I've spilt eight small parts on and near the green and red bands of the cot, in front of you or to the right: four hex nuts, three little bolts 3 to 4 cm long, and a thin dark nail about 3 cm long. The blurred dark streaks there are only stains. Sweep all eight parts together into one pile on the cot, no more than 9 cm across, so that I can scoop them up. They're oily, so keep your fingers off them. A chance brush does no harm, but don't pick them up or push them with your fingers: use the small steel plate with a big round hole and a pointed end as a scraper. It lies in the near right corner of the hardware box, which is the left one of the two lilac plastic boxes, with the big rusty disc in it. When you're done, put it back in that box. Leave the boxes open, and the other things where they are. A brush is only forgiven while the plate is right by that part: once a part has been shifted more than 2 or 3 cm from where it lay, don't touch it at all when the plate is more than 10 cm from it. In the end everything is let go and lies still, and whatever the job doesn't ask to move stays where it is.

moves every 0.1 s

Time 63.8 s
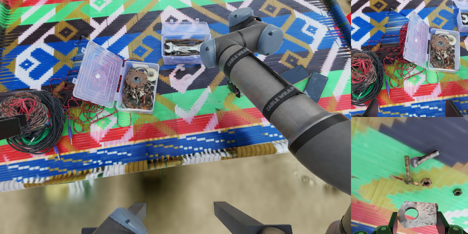C573 R576680329529584455581504559053 L419586271497588548600502502088

hold
hold
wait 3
R506501499500498500490
R522502495500492501490
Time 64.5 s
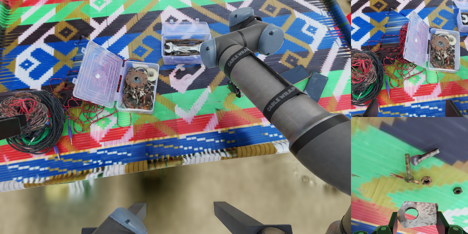C573 R576680328529584455581504559053 L419586271497588548600502502088

R544504489501485501490
R569504480502477502490
R589505470502471501490
R601505461501467500490
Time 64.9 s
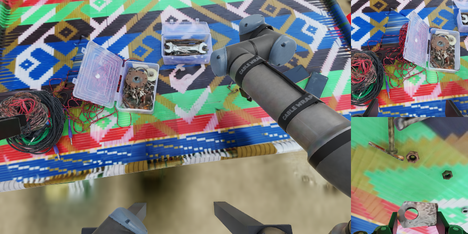C573 R591681324535585461569504572053 L419586271497588548600502502088

R603504455500467499490
R594502454499470498490
R574501461499476498490
R550500473499484498490
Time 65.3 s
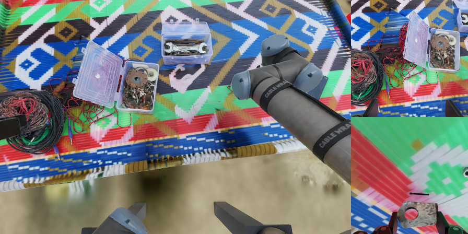C573 R613682314544585471549504587053 L419586271497588548600502502088

R529500484499491499490
R515500492500495499490
R508500496
R504499499
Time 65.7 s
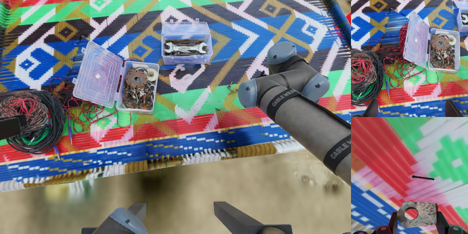C573 R618682311547584473544504590053 L419586271497588548600502502088

R502499500
hold
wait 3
R498504501
R496512502
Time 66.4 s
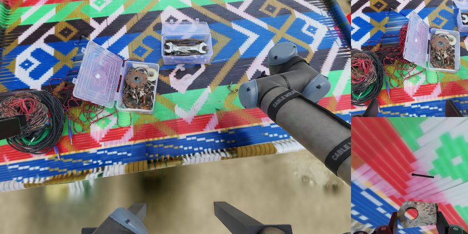C573 R619682311547584474544503590053 L419586271497588548600502502088

R495516503
R495516502
R496512501
R497508500
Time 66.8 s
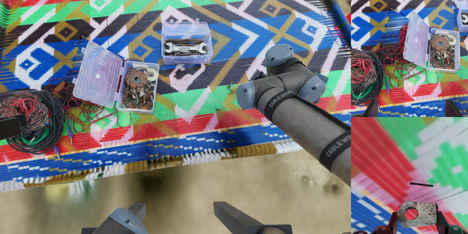C573 R618685312547584474544503590053 L419586271497588548600502502088

R498505500
R499503500
R499503500
R499502500
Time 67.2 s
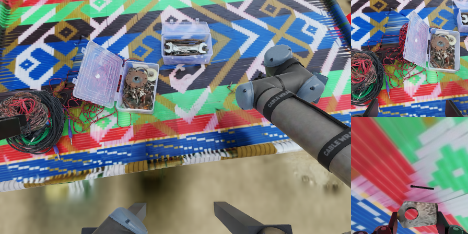C573 R617685312547584474544503590053 L419586271497588548600502502088

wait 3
R500500500
hold
R500501500
hold
R500502500
R500502500
R500503499
R500503499
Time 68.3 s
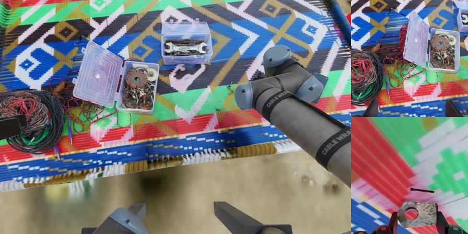C573 R617686312547584474544503590053 L419586271497588548600502502088

R500503499
R501503499
R501503499
R501503499
R500500500
hold
R500499500
R500498500
R500497499
R500497499
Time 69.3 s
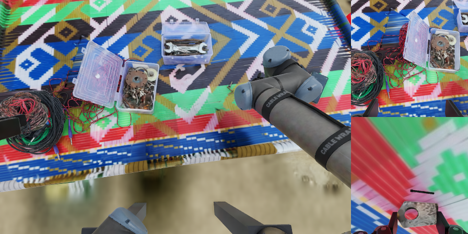C573 R617687312547584474544504590053 L419586271497588548600502502088

R501498499
R501498500499500499490
R501499500
hold
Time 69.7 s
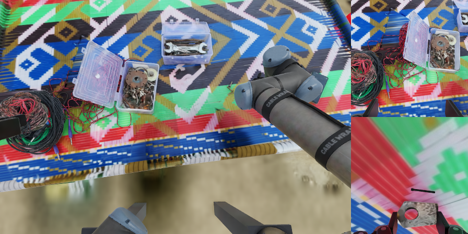C573 R617686312547584473544504590053 L419586271497588548600502502088

hold
hold
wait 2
R495501502
R490500505
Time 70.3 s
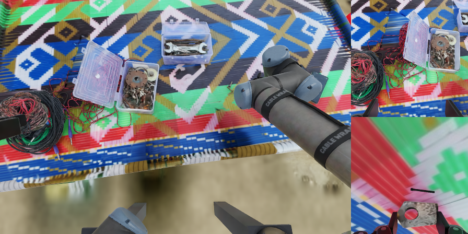C573 R617686312548584473544504590053 L419586271497588548600502502088

R486500508
R482500510
R481500511
R480500511
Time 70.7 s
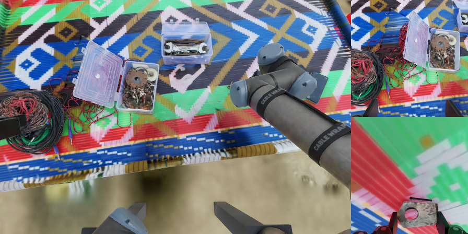C573 R613686314548583473544504590053 L419586271497588548600502502088

R480500511
R480500511
R480500511
R480500511
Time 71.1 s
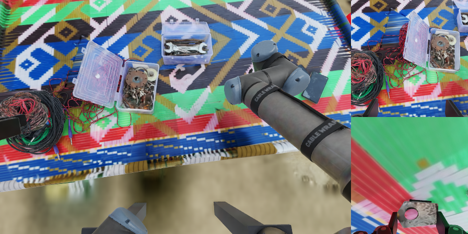C573 R609686317548583473544504590053 L419586271497588548600502502088

R479500511
R479499511
R479499511
R480499511
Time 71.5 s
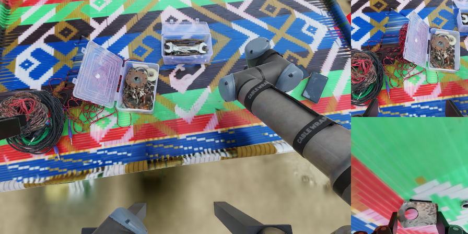C573 R604686319548583473544504590053 L419586271497588548600502502088

R480500511
R480500512
R480500512
R479500512
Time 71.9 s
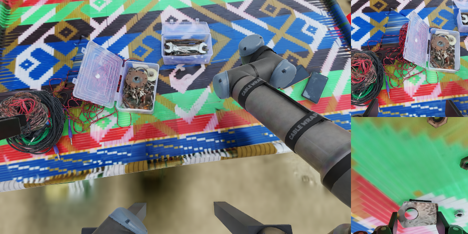C573 R599686322548583473544504590053 L419586271497588548600502502088

R479500511
R479500511
R480500511
R480500511
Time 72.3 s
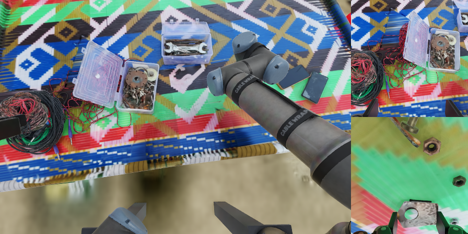C573 R594686325548583473544504590053 L419586271497588548600502502088

R480500511
R480499511
R479499511
R479499511
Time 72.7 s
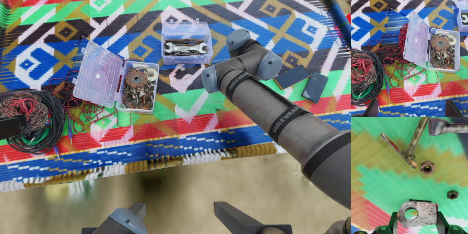C573 R589686328548583473544504590053 L419586271497588548600502502088

R479500512
R480500512
R480500512
R480500511
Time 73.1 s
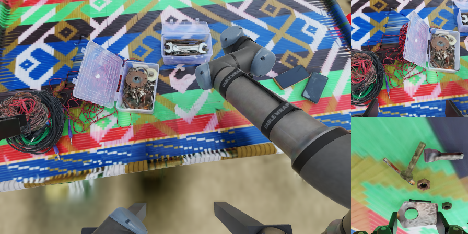C573 R584686330548583473544504590053 L419586271497588548600502502088

R485500508
R485500508
R486500507
R487500507
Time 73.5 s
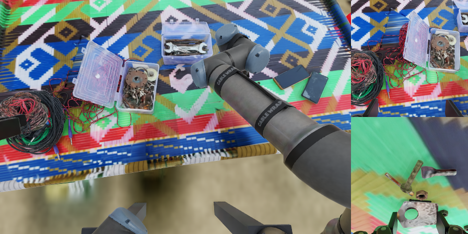C573 R581686332548583473544504590053 L419586271497588548600502502088

R492498504
R496497502
R501482499
R504468497
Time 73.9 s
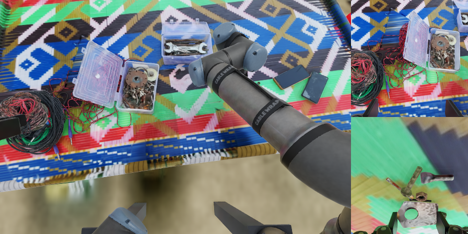C573 R579685333548583473544504590053 L419586271497588548600502502088

R504469498
R504474499
R503484499
R502491500
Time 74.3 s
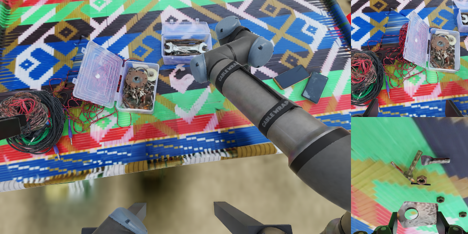C573 R580679333548583473544504590053 L419586271497588548600502502088

R501494500
R501496500
R501497500
hold
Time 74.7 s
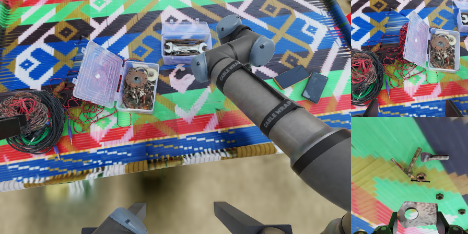C573 R580678333548583473544504590053 L419586271497588548600502502088

hold
hold
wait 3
R501502501500499500490
R507504505500495501490
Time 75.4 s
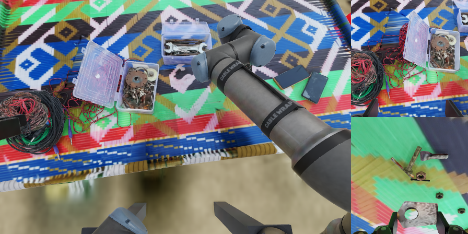C573 R581678333548584473544504590053 L419586271497588548600502502088

R515507511500489502490
R526509517501482503490
R536511523501475504490
R545510526502470504490
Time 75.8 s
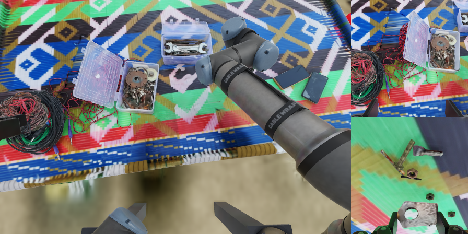C573 R586680336549585480531505595053 L419586271497588548600502502088

R552509528502466503490
R557506527501465501490
R559503524501465498490
R558500521501467496490
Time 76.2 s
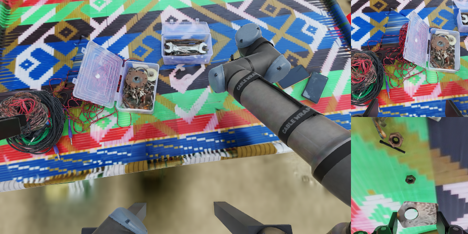C573 R599682343551586495503504600053 L419586271497588548600502502088

R553497516501470495490
R546495512500475495490
R534495508500481496490
R523496505500488497490
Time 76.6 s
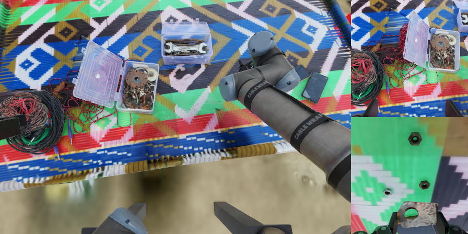C573 R610682346554584507481504598053 L419586271497588548600502502088

R513497503500493498490
R507498501500496499490
R503499501
hold
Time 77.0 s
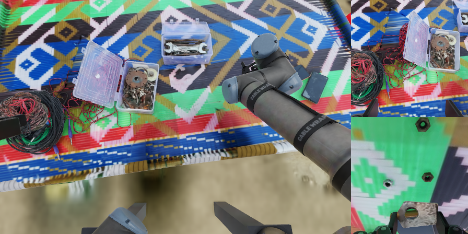C573 R612681346554583509477504597053 L419586271497588548600502502088

hold
hold
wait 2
R500505500
R501511499
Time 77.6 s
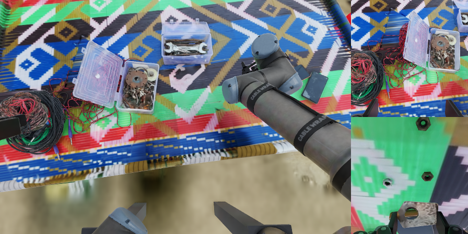C573 R613681346554583510476504597053 L419586271497588548600502502088

R500515499
R500518499
R497516498
R494512498
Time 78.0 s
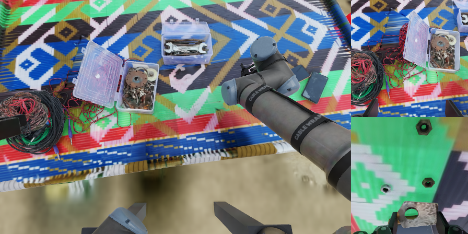C573 R613684346554583510476504597053 L419586271497588548600502502088

R489509497
R485506497
R482504497
R480504496
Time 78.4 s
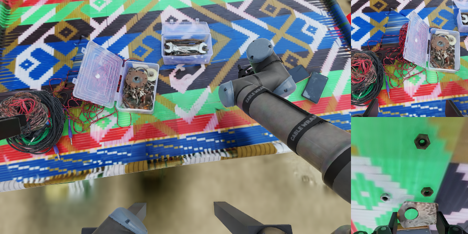C573 R610685346554583510476503597053 L419586271497588548600502502088

R478503495
R478503495
R477502495
R478501496
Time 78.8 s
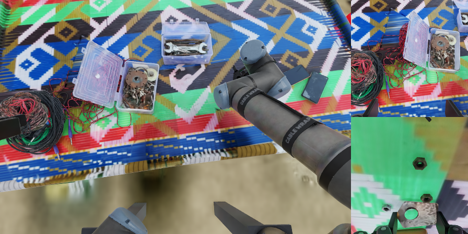C573 R605686345554583510476504597053 L419586271497588548600502502088

R477501496
R478500496
R477500496
R477500496
